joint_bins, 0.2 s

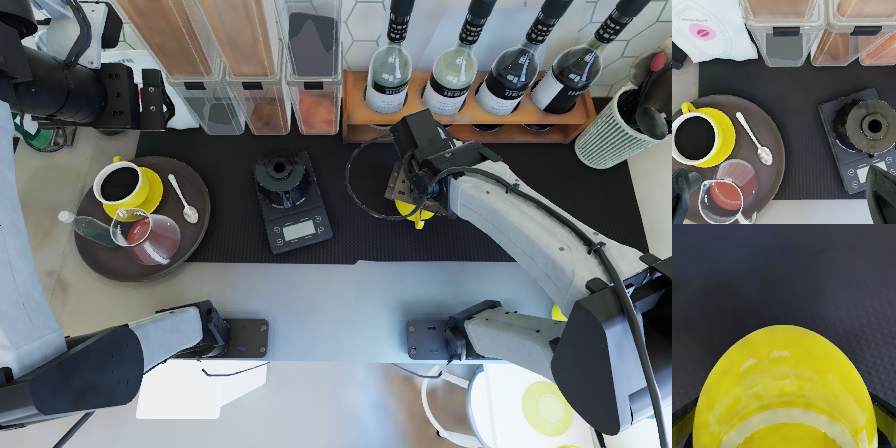R joints 23 79 48 -44 14 41, 266 -161 76, 33 -13 -93, -33 -94 1, 82. L joints 12 77 99 -83 6 11, 281 273 312, 49 1 -87, 0 -100 -1, 98. Camera -10 -4 693, 33 1 -95, 1 -100 -1

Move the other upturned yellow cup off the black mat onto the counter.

157 119 123 119 132 148 172 128 128 128 128 128 128 255
